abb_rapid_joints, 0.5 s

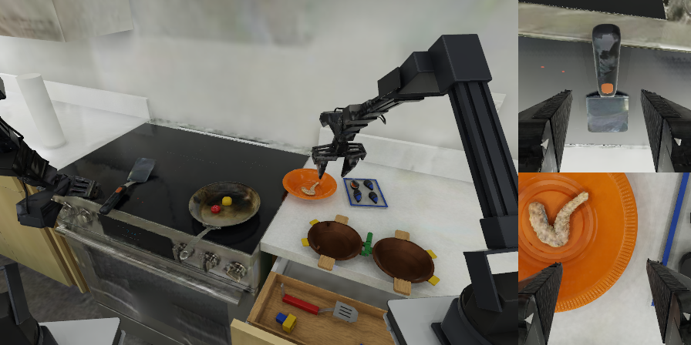R joints 4 46 -13 0 35 -1, 569 -261 86, 33 2 -94, 6 -100 0, 65. L joints 21 39 11 -69 22 -79, 519 421 87, 56 -16 -81, 28 96 1, 53. Camera -186 16 596, 84 -6 -54, -8 -100 0
T_ROB_R: MoveAbsJ [3.9,46.1,-12.7,0.1,34.9,-1.5], vmax, fine, tool0;
T_ROB_R: g_MoveTo 64.9;
T_ROB_L: MoveAbsJ [20.5,38.7,11.3,-68.9,22.1,-78.9], vmax, fine, tool0;
T_ROB_L: g_MoveTo 52.9;

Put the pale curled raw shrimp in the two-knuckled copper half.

T_ROB_R: MoveAbsJ [7.6,45.9,-15.0,-0.5,33.8,-0.5], vmax, fine, tool0;
T_ROB_R: g_MoveTo 65.6;
T_ROB_L: g_MoveTo 54.3;
